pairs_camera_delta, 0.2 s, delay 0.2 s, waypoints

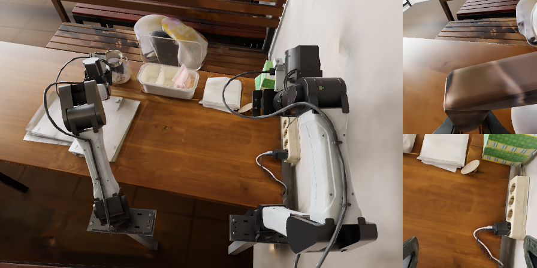R 198 -78 661, -3 -3 100, 100 -2 3, 97. L -455 -275 1046, -38 -51 77, 91 -7 41, 18. Camera 823, 3 -52 -86

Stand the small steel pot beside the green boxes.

R: position x=+0 y=+1 z=+0 rotation rx=-0.1 ry=+0.1 rz=+0.3 | L: position x=+7 y=+1 z=+2 rotation rx=+0.4 ry=+0.3 rz=+0.7 grip=-18
